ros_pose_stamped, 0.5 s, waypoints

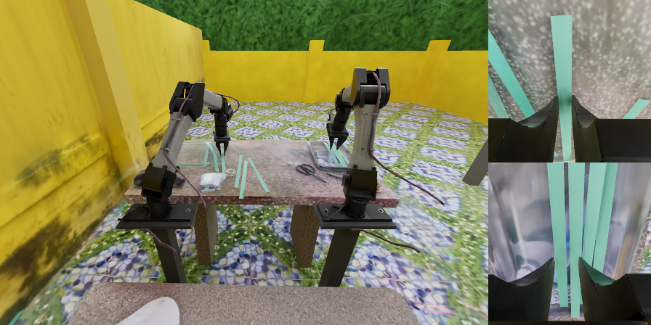R 430 -407 55, 31 -4 -95, -12 -99 0, 28. L 438 152 15, 16 1 -99, 13 -99 1, 14. Camera -501 42 469, 88 0 -48, 0 -100 0
right_pose: {position: {x: 0.4297, y: -0.4072, z: 0.0546}, orientation: {x: 0.985, y: -0.057, z: 0.160, w: 0.011}}
right_gripper: {position: 0.0282}
left_pose: {position: {x: 0.4382, y: 0.1516, z: 0.0145}, orientation: {x: -0.995, y: -0.064, z: -0.079, w: 0.002}}
left_gripper: {position: 0.0143}

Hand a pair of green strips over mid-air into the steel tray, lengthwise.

right_gripper: {position: 0.0287}
left_pose: {position: {x: 0.4565, y: 0.1532, z: 0.0616}, orientation: {x: -0.995, y: -0.065, z: -0.080, w: 0.004}}
left_gripper: {position: 0.0000}
